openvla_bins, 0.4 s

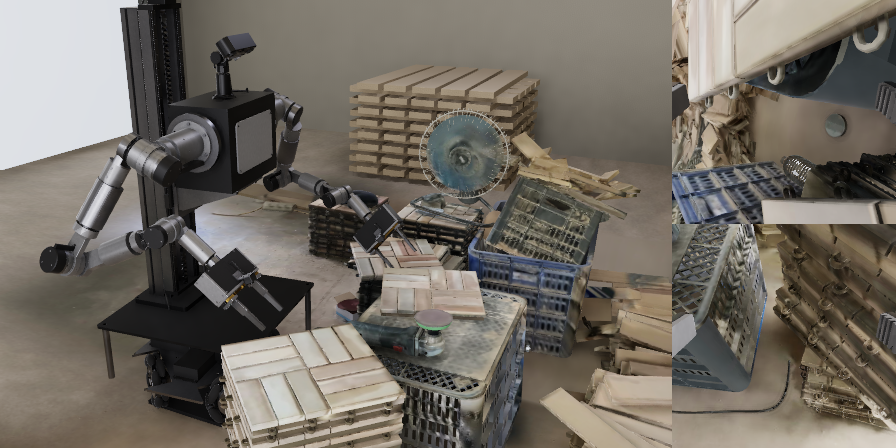R -156 215 1589, 73 68 -2, -33 33 -88, 92. L 222 114 2239, 60 73 -33, -63 69 36, 92. Camera 918, 0 -94 -34

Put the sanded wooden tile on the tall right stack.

128 128 128 128 128 128 255 97 133 123 136 180 105 255
